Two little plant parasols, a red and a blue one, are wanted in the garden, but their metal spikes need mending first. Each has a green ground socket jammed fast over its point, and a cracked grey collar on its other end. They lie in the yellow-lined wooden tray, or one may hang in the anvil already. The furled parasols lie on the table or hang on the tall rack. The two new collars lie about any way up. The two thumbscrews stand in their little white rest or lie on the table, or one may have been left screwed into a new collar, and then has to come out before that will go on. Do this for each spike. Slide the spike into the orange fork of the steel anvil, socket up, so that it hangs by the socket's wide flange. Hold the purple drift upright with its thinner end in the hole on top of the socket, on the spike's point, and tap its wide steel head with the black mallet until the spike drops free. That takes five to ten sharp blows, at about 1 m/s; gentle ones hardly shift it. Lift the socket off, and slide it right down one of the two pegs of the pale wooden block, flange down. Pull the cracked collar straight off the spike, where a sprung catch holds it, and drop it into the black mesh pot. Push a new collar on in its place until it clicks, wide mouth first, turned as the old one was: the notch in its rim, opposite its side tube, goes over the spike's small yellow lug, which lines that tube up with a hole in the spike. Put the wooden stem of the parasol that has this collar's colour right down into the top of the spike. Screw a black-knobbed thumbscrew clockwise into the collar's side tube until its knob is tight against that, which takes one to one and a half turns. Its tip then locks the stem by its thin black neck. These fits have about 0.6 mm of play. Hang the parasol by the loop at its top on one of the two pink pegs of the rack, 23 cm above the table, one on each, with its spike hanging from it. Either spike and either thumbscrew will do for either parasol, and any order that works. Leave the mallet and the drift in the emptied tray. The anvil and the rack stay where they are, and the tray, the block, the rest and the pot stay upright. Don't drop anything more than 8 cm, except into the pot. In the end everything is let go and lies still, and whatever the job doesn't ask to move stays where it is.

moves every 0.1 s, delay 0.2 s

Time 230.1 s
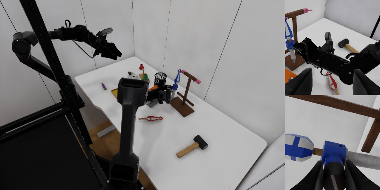C542 R543642418580517557503595468022 L471589416585534459462485409040

R504503503
R502505502
R501507501
R501508501
R502506501
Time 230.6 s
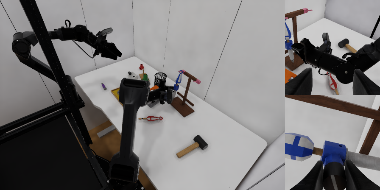C542 R545644420580517558503595468022 L471589416585534459462485409040

R501504499
R501504498
R501504498
R501504498
R501504498
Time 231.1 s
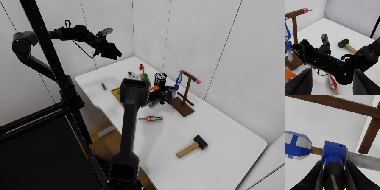C542 R545645420580516558503595469022 L471589416585534459462485409040

R500503498
R500503499
R500503499
R500503499
R499503499
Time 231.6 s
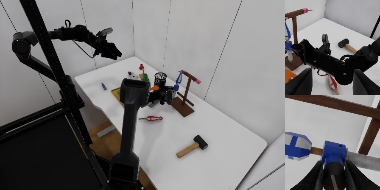C542 R545645420580516558503595470022 L471589416585534459462485409040

R499502499
R499502499
R500502499
R500502500
R499502500
R499502500
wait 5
R500501499500501500528
R500501500500501500528
R500501500500500500521
R500496501
R499495502
R499495501
R500495501
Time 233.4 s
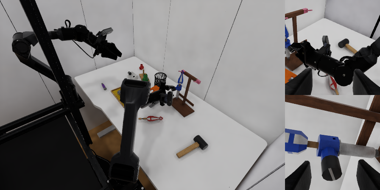C542 R546647419581517556501595469048 L471589416585534459462485409040

R495493500
R491491499502498499500
R480489493503497502500
R470488487503497505500
R473485490505496511500
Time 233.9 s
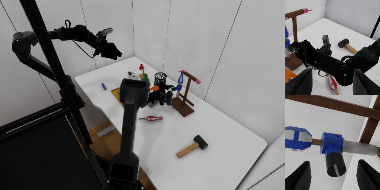C542 R544645419580517558502595470048 L471589416585534459462485409040

R480485496507495516500
R484488500507494520500
R484492501506494522500
R483496502505494523500
R482498501504494523500
